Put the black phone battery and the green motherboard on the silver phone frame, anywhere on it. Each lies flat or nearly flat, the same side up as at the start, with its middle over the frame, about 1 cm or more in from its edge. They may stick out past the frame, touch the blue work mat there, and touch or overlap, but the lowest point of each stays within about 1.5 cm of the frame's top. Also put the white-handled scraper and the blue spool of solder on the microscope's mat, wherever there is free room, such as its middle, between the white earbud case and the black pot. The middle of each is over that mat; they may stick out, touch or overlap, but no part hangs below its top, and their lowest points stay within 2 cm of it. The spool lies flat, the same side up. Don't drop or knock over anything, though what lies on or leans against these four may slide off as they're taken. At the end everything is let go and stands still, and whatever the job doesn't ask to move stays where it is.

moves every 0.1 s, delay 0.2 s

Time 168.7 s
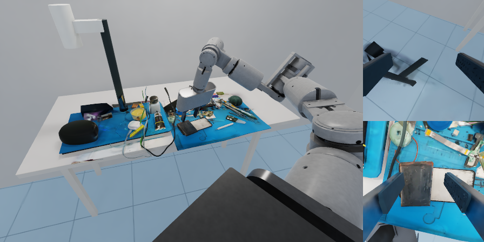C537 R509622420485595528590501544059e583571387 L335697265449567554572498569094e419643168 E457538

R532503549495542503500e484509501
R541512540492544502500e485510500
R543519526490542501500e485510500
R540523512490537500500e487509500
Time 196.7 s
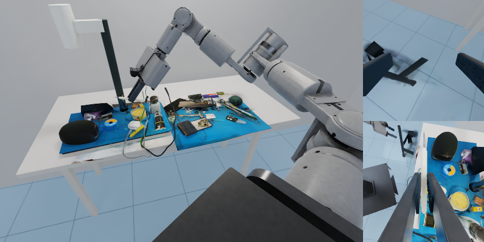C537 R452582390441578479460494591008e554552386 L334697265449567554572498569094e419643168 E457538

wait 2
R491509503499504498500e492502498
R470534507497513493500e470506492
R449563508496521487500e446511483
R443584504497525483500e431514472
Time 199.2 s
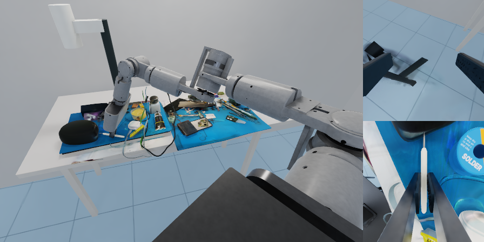C537 R424629393463593504510500600008e519561369 L334697265449567554572498569094e419643168 E457538

R500502500
R500502500
R500502499
R500502500
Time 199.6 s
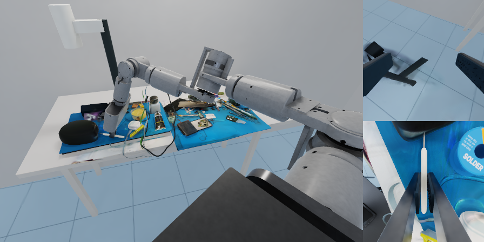C537 R424629393463593504509500600008e519562369 L334697265449567554572498569094e419643168 E457538

R500503500
R501503500
R501502500
R500500500
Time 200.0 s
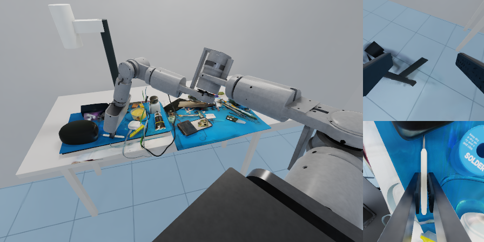C537 R424630393462593504509500600008e519562369 L334697265449567554572498569094e419643168 E457538

R500500500
hold
hold
R500500500500500500509
R500499500500500500509
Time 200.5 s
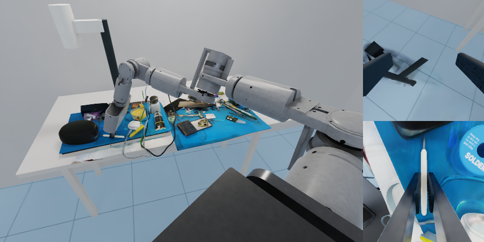C537 R424630393462593504509500600008e519562369 L334697265449567554572498569094e419643168 E457538

R500490500500500500506
R500482500
R506481491
R511483480
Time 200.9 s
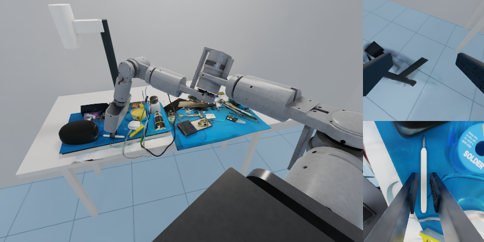C537 R425627393463593504509499600017e520561370 L334697265449567554572498569094e419643168 E457538

R514484478
R514484479
R508491488
R502498497
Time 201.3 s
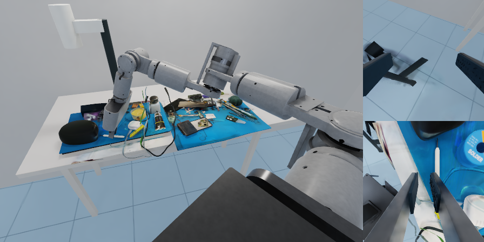C537 R430620384463593504509500600017e524560373 L334697265449567554572498569094e419643168 E457538

R500500500
hold
hold
hold
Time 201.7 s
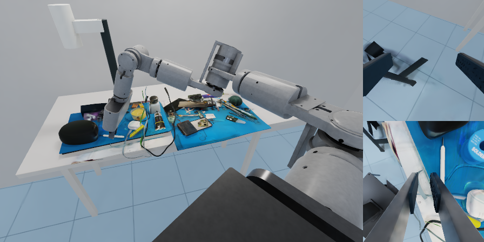C537 R430619382463593503509500600017e526559374 L334697265449567554572498569094e419643168 E457538

hold
hold
hold
hold
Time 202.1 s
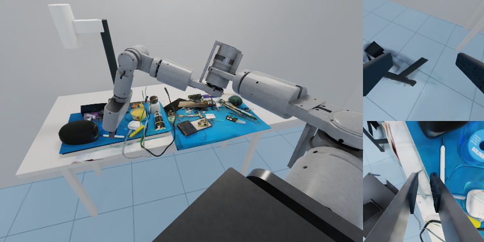C537 R430619382463593503509500600017e526559374 L334697265449567554572498569094e419643168 E457538

hold
hold
hold
hold
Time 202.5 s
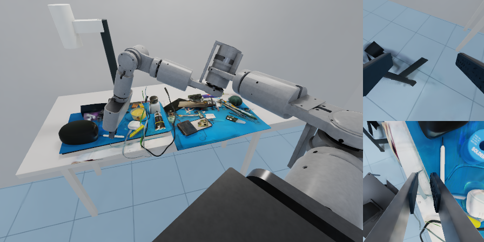C537 R430619382463593503509500600017e526559374 L334697265449567554572498569094e419643168 E457538

done
